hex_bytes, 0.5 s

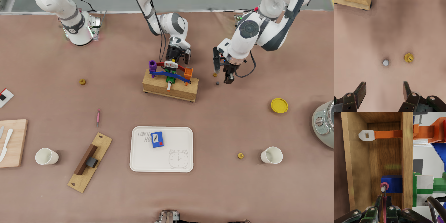R -24 976 525, -25 9 -96, -1 -100 -9, 8. L 284 965 531, -1 100 0, -1 0 100, 60. Camera 1050, -2 94 33, 100 2 0

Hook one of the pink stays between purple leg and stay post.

8057F17D88098067FFBE580080080080080080049F
